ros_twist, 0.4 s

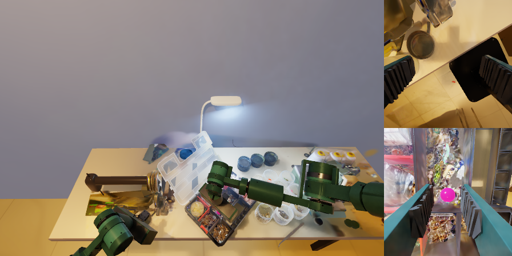R 376 -114 83, 19 -18 -97, -70 -72 0, 32. L 287 189 117, 22 -13 -97, -50 -86 0, 80. Base. Camera 58 -1 899, 71 1 -71, 1 -100 -1

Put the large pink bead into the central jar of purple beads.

right_twist: {linear: {x: 0.000, y: -0.002, z: -0.042}, angular: {x: 0.00, y: 0.00, z: 0.00}}
right_gripper: {position: 0.025}
left_twist: {linear: {x: 0.000, y: 0.000, z: 0.000}, angular: {x: 0.00, y: 0.00, z: 0.00}}
left_gripper: {position: 0.080}
cmd_vel: {linear: {x: 0.000, y: 0.000}, angular: {z: 0.000}}
